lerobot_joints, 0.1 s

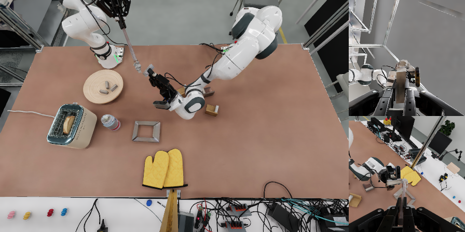R joints 35 -51 18 -140 -13 134 9, 301 -182 552, 70 26 -66, 60 -71 36, 8. L joints -22 55 -24 -86 -111 72 48, 410 -94 406, -34 -58 74, 38 64 67, 17. Camera 828 28 931, -35 -1 -94, 0 100 -1
{"right_j1.pos": 34.5, "right_j2.pos": -50.7, "right_j3.pos": 17.5, "right_j4.pos": -140.2, "right_j5.pos": -13.1, "right_j6.pos": 133.7, "right_j7.pos": 8.9, "right_grip.pos": 9, "left_j1.pos": -22.1, "left_j2.pos": 55.2, "left_j3.pos": -24.1, "left_j4.pos": -85.9, "left_j5.pos": -111.1, "left_j6.pos": 71.7, "left_j7.pos": 47.9, "left_grip.pos": 19}

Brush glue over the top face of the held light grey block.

{"right_j1.pos": 34.1, "right_j2.pos": -49.2, "right_j3.pos": 19.1, "right_j4.pos": -139.6, "right_j5.pos": -13.1, "right_j6.pos": 133.1, "right_j7.pos": 10.3, "right_grip.pos": 0, "left_j1.pos": -22.1, "left_j2.pos": 55.2, "left_j3.pos": -24.1, "left_j4.pos": -85.9, "left_j5.pos": -111.1, "left_j6.pos": 71.7, "left_j7.pos": 47.9, "left_grip.pos": 0}
